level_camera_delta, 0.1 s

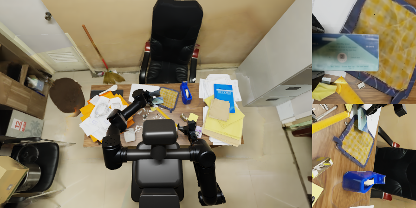R 231 1222 306, -15 56 82, 98 -2 19, 107. L -40 1352 531, 33 94 7, 14 3 -99, 61. Camera 1388, 0 94 35, 100 0 0

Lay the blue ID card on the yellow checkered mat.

L532494503501483494493
